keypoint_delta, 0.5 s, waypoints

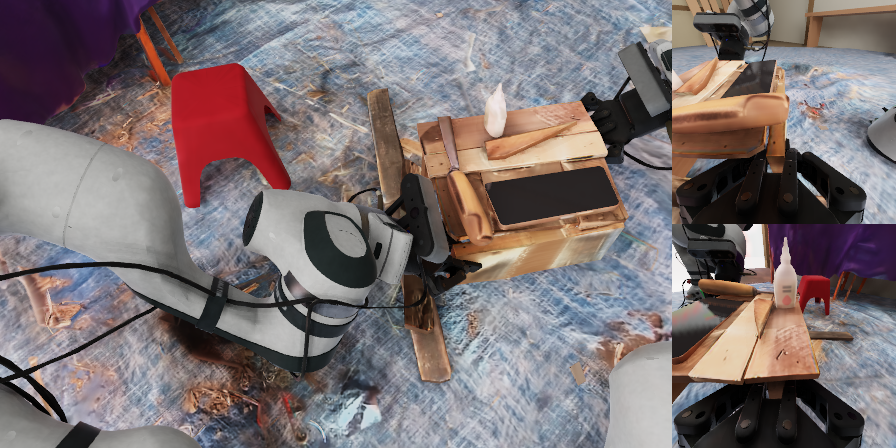R 317 700 542, -84 53 -7, -9 -2 100, 24. L 148 702 340, 82 57 9, 11 0 -99, 23. Camera 856, -7 86 51, 100 8 0

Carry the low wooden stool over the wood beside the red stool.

R292496472500503519504505471 L293492471495504521501504475
